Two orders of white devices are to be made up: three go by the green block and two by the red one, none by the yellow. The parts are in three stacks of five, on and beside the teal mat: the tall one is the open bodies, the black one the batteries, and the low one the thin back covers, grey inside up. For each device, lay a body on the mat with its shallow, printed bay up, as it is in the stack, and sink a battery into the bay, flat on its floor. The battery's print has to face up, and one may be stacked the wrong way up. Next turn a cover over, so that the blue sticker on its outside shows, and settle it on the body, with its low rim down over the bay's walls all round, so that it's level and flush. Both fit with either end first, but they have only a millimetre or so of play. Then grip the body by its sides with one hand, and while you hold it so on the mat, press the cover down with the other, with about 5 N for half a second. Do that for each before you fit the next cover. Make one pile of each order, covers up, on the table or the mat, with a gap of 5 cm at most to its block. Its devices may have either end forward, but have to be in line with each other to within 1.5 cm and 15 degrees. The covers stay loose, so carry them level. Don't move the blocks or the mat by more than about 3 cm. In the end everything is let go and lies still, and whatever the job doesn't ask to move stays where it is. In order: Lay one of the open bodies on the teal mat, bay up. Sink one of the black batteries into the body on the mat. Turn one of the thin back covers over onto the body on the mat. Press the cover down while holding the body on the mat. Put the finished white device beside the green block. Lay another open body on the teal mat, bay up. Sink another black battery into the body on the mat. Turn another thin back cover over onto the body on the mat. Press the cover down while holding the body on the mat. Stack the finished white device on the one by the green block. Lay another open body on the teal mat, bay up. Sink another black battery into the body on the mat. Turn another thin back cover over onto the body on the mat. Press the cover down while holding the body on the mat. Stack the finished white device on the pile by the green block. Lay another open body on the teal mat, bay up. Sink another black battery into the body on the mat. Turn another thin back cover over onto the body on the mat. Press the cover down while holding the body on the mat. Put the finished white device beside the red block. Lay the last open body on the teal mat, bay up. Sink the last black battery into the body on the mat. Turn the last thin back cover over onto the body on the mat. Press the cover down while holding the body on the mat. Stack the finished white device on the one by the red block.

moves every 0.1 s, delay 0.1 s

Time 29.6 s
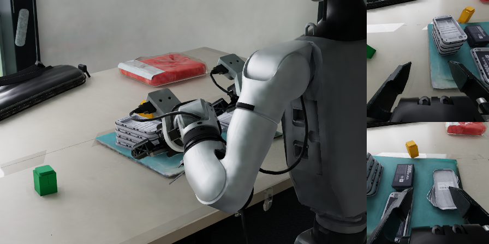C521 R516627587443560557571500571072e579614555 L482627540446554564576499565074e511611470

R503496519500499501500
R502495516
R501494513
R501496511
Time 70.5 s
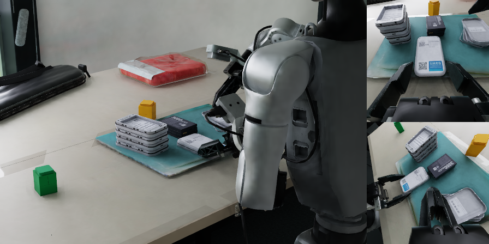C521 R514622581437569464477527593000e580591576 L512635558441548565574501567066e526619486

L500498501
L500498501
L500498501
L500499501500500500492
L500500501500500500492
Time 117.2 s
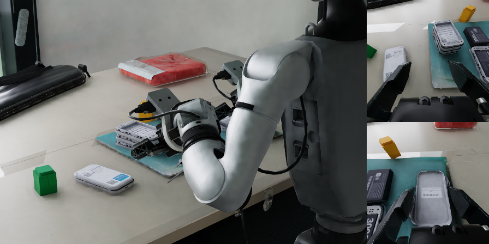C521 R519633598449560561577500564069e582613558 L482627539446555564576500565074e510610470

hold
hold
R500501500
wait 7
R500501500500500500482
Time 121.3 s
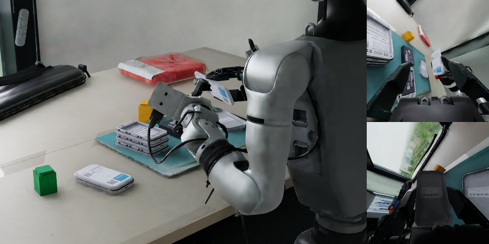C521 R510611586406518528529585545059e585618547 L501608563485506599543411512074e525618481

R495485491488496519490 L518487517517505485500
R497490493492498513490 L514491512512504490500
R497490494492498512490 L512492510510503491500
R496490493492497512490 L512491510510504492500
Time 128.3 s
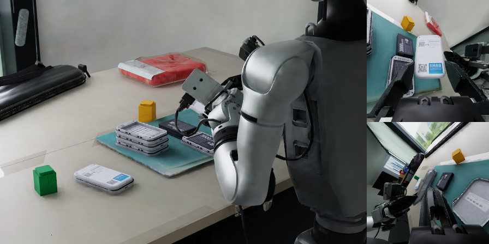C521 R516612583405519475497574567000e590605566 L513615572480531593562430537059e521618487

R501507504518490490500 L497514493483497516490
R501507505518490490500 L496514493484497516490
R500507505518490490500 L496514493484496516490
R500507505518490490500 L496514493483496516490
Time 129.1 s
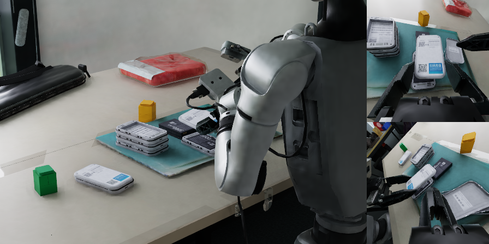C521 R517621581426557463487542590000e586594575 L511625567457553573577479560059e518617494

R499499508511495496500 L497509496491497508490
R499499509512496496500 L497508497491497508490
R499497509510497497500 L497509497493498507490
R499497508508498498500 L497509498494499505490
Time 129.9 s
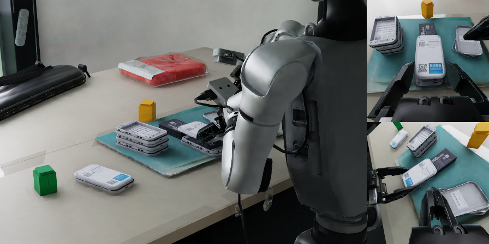C521 R517624581437569464480530593000e583590576 L511630565449557564577498563059e521617496

R498491509502502502500 L498501500
R498491509502502503500 L498501500
R498493508502502502500 L498501500
R498495505 L498501500
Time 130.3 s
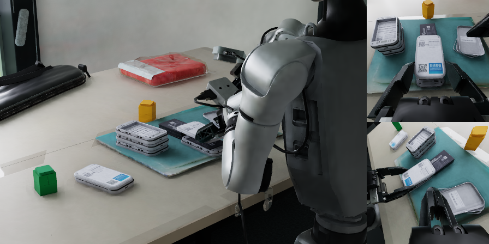C521 R517623582437569466480528594000e583590577 L510631565448557564577499564059e521617496

R500498503
R500498502
hold
hold
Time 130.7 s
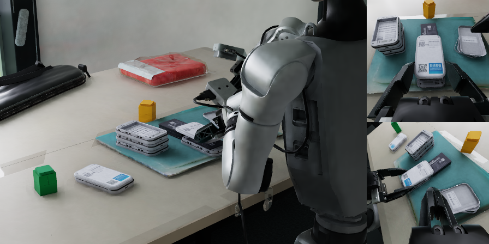C521 R517622583435569467480527594000e583590577 L510631565448557563577499564059e521617496

hold
hold
L505501495501499500490
L509501490
L509502492503499499490
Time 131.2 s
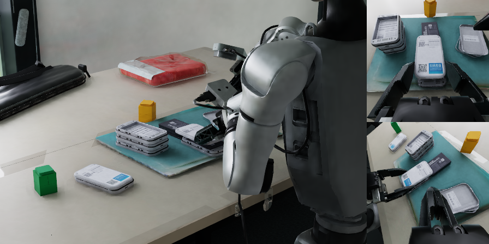C521 R517622583435569467480527594000e583590577 L510632564447558562576499565059e522618496

L506502496503500499490
L503504497
L503504498502500499490e506502492
L502503499e506502494
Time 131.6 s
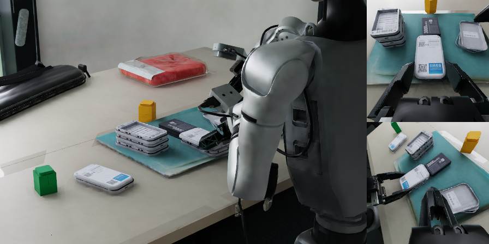C521 R517622583435569467480527594000e583590577 L512633562447557563575497566059e523618493

L500502500
L499501500
L500502500
L500503499
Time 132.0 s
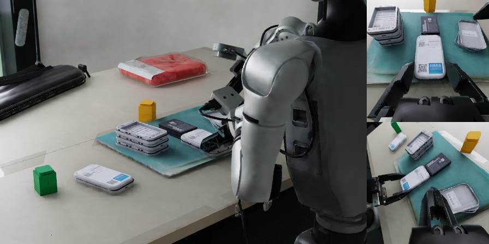C521 R517622583435569467480527594000e583590577 L513634562448556564575495565059e525619492

L500503499
L501502500
L502501500
L502501501
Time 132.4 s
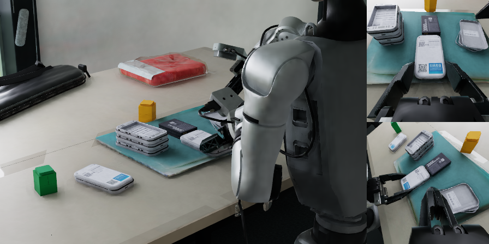C521 R517622583435569467480527594000e583590577 L512634562448556564575495566059e525619491

L503500502
L503501502500501501490
L503501501498501502490
L502501500498501503490
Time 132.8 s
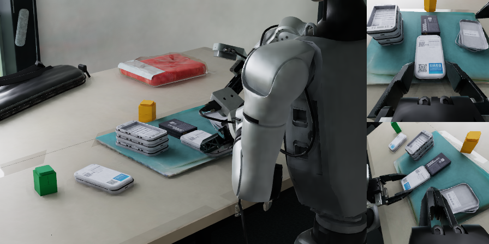C521 R517622583435569467480527594000e583590577 L513634562447556564575496566059e525619492

L502501499497501503490
L501501499498501502490
L500501499
hold
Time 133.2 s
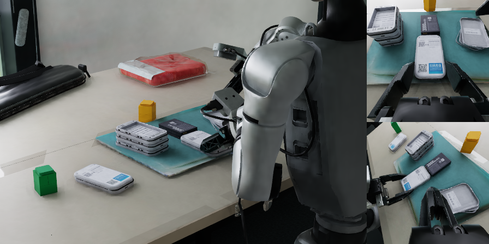C521 R517622583435569467480527594000e583590577 L513635562446556563575499566059e525619493

L501500499
L502500499499501501514e505501499
L502500499500501501510e505501499
L500499500500500500505
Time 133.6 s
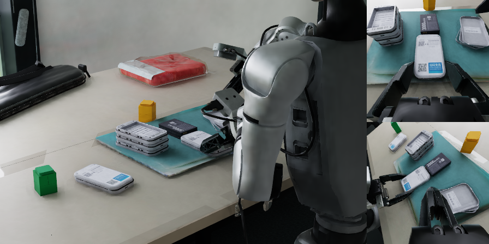C521 R517622583435569467480527594000e583590577 L513635562446557563576500565065e525619493

hold
hold
L502500500
L503503499503500502500
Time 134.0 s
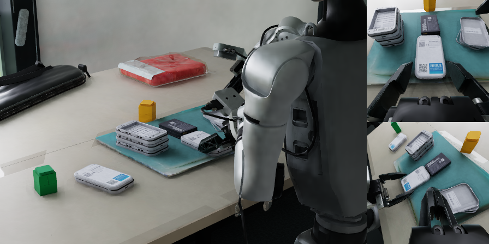C521 R517622583435569467480527594000e583590577 L512635562446556562576500565068e526619492

L503505498505500504500
L502505498505500506500
L502504499504501505500
L502504499503501504500
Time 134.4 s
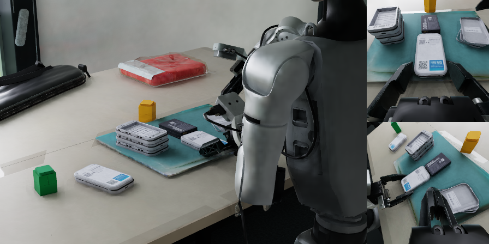C521 R517622583435569467480527594000e583590577 L513636561444551565576500566068e526619489

L501503499502500503500
hold
L500501500500500501494
L500501500500500501494
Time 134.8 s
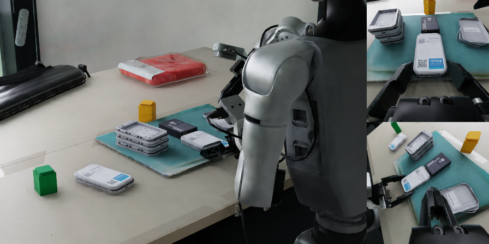C521 R517622583435569467480527594000e583590577 L513637561443548566576500565067e526619488

hold
hold
hold
hold
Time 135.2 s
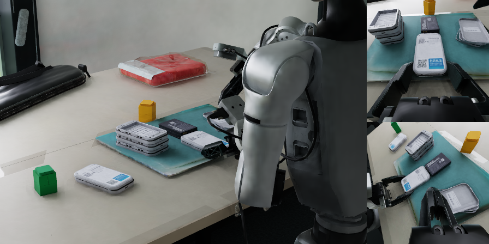C521 R517622583435569467480527594000e583590577 L513637561442548566576501565063e526619488

hold
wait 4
L500501499499500500486
L500501499499500500486
L500501499499500500490
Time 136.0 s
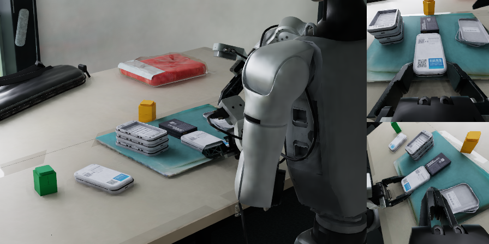C521 R517622583435569467480527594000e583590577 L513637562442548567576501565060e526619488

L500501499500500500490
L500501499500500500490
L500500500
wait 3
R495504494
R490508489
R483514480
R481518475
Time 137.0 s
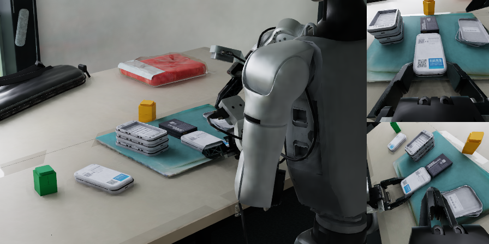C521 R514623581435569468481526595000e582591576 L513637562442548567576501565060e526619488

R486514481
R488512484
R489511484
R488512482499499500500
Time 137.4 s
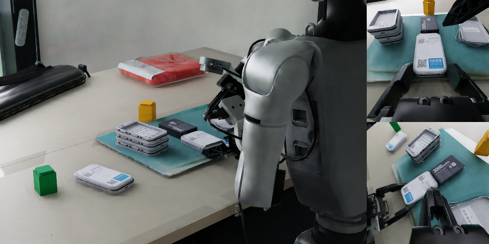C521 R509628574435569468481526595000e578595574 L513637562442548567576501565060e526619488

R492509486
R494509489
R495509491
R496509492
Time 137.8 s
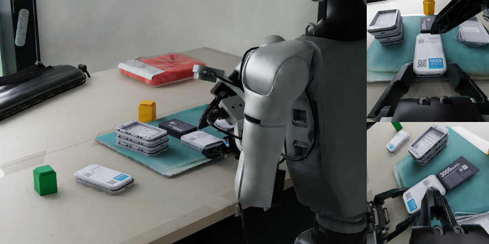C521 R506630570435569467480527594000e575598572 L513637562442548567576501565060e526619488

R497507494
R498507496
R499508496
R499509496
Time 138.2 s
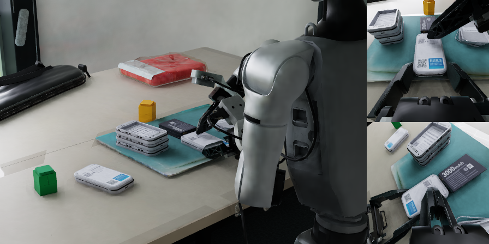C521 R505632569435569467481527594000e575599571 L513637562442548567576501565060e526619488

R499509496
R501509496
R502508496
R503508496
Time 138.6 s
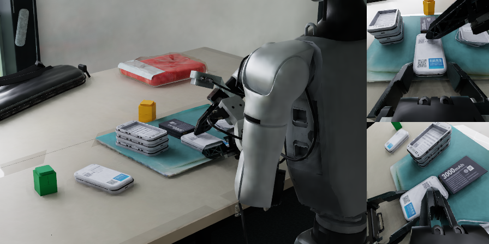C521 R504633569434568467479526594000e575599571 L513637562442548567576501565060e526619488

R503508496
R503508496
R503508496
R503508496
R503507496
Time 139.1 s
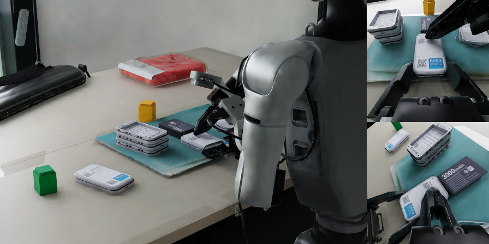C521 R504633569434567467479526594000e575599571 L513637562442548567576501565060e526619488

R503507497
R503507497
R503507497
R503506497
R503506497
R503507497
R503507497
R503506497
R503506497
R503507497
R503507497
R507498502
R511489508
R518484515
R518479522
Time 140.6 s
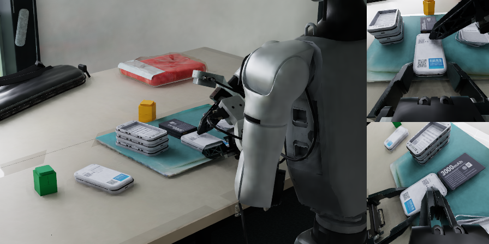C521 R507633571436570467480526595000e576598572 L513637562442548567576501565060e526619488

R516475523503505504540 L500496500
R516476524506510507540 L500492500
R515480521508514508540 L499480499
R513482520510516508532 L498469499
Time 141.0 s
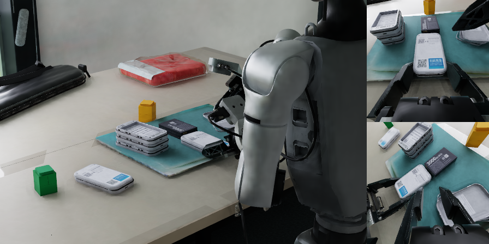C521 R515628580433571477489522597038e583596574 L513636561442548565576503565060e526619488

R510483517511517509519 L494463498503499499490
R511484518511518508507 L490465495503498499490
R509485516511517508500 L486471491502497499490
R504487510507510506500e505510492 L490481494502499499490e500500504
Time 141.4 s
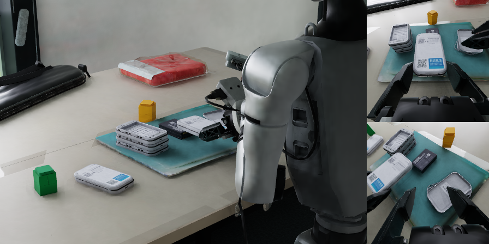C521 R520626586427568500509510599063e590601570 L511626559441549564574503567060e526619491

R504488510507510506500 L488483493503499499490
R505490511506509505500 L482486489503497499490
R506492510506509504500 L475487484503495499490
R503492507505505503500 L470492479502494500490
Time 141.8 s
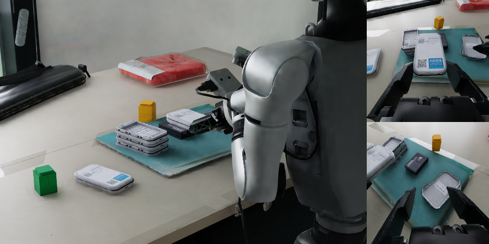C521 R522625588424564513521505598063e592604567 L505622555439549562572503569060e526619491

R500494503503502503500 L468494477503494500490e495500484
R500495502 L478495485503496499490e498500489
R499495502 L477494485504496500490
R498494502 L472495482503495500490
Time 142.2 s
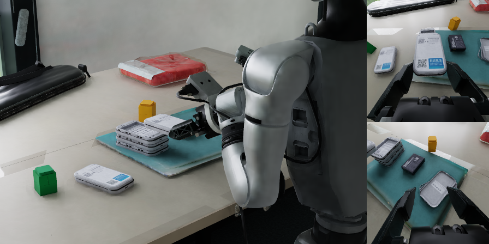C521 R522624589424563517524503597063e593605566 L496621547435549558567503574060e524619486

R499494502 L477495485503496500490
R499495501 L477494486504495499490
R499497501 L475494484504495500490
L477494485503495500490
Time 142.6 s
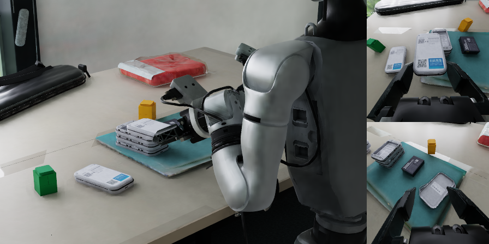C521 R522623590423562517524502597063e593605566 L488621541432549554563503578060e521618481

L482500489504497500490
L487506493504498500490e494493477
L486509492503497501490e495492477
L489505497504498501490
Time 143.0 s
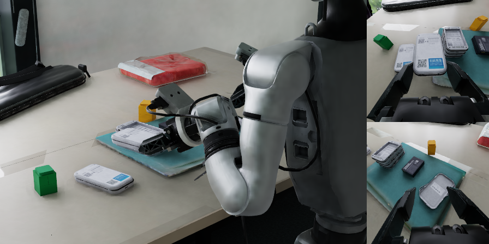C521 R522623590423561518524502597063e593605566 L482624535430550551560502580060e520616475

L492504500504498501490
L493503501503499502490
L495503501502499502490
L495503501
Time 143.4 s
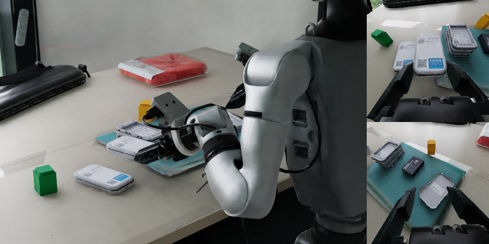C521 R522623590423561518524502597063e593605566 L480627534430550551559501581060e520615471

L495503501502499502490
L495503500503499502490
L496500500503500502490
L496496501503500502490e495497496
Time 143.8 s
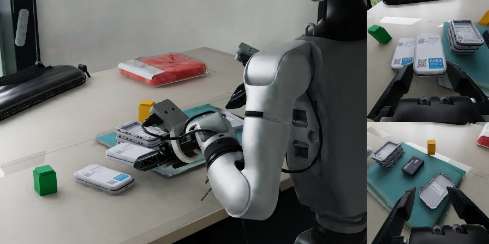C521 R522623590423561518524502597063e593605566 L480631534429550550558501581060e521615469

L496494502502500502490
L497495503
L498495503
L498495502
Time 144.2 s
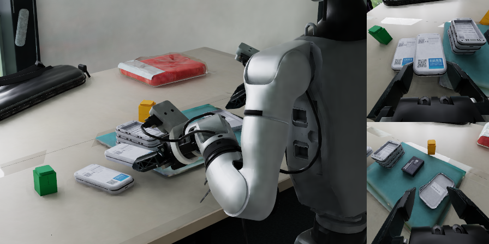C521 R522623590423561517524502597063e593605566 L479631534429549550558502581060e520614468

L498495502
L498496501
L498497501
L499498500
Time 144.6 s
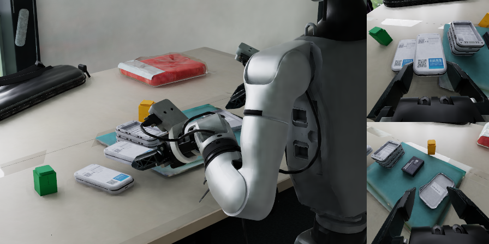C521 R522623590423561517524502597063e593605566 L479630534428548551558501581060e520614469

hold
hold
hold
hold
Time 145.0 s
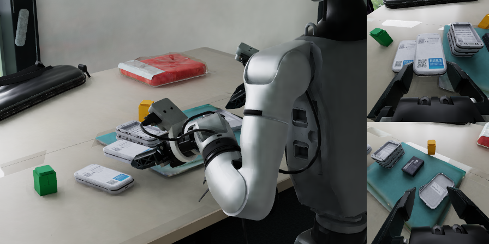C521 R522623590423561518524502597063e593605566 L479630534428548551558501581060e519614468

L492500493
L483499486
L474500479
L471501477
L474501479
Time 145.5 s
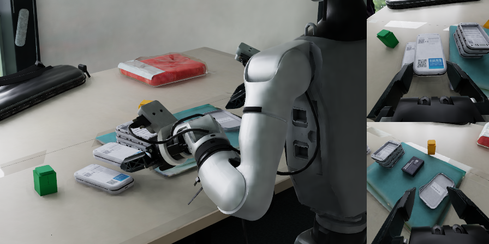C521 R522623590423561518524502597063e593605566 L473630529429548551559501581060e518611464

L480505484
L484510488
L489510492
L492506494
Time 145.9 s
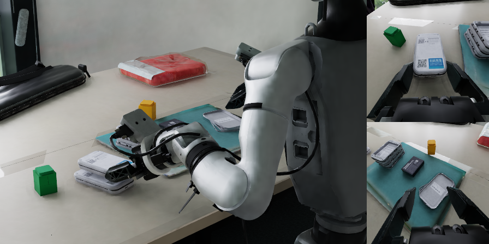C521 R522623590423561518524502597063e593605566 L468632525430548552559499581060e517608461

L495503496
L497504497
L498505497
L499505497
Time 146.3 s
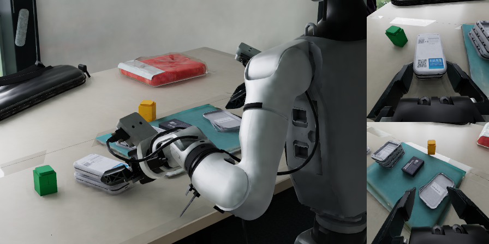C521 R522623590423561518524502597063e593605566 L466633524429548552559499581060e517608460

L499504497
L499503498
L499502498499499500514
L499502498499499500514
